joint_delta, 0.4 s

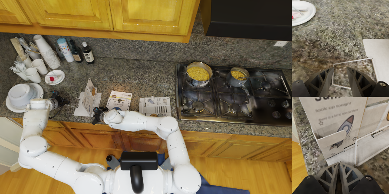R joints -12 -99 -5 -73 94 30 -26, 467 339 12, 42 63 -65, 84 -55 0, 0. L joints 143 24 -111 -60 -100 24 -27, 563 558 44, 65 -10 -76, -10 -99 5, 23. Camera -90 -17 1146, 53 -1 -85, 1 -100 1

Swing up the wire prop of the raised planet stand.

R496500496502504507498501 L529550509561516540454501
